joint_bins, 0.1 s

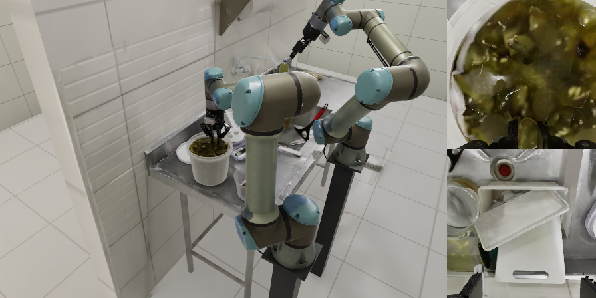R joints 45 -127 110 -96 -72 -41, 371 -396 418, 47 -2 -88, 1 100 -2, 88. L joints 52 -83 106 -114 -91 32, 481 115 162, 0 0 -100, 94 34 0, 20. Camera -193 1052 951, 45 -67 -58, -83 -56 0

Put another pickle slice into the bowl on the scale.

128 128 128 128 128 128 255 128 128 127 129 128 128 57
